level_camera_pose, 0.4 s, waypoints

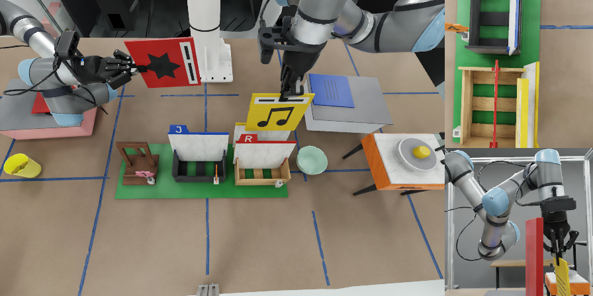R -210 442 452, 100 -7 4, 4 2 -100, 6. L 184 446 365, 0 100 -8, -2 8 100, 6. Camera 801, 4 91 42, 100 -4 0
R447611363600493504504502400006 L546612341500600492498508600006

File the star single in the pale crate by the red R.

R450613364598483504504500400000 L544630339501600492498508600000
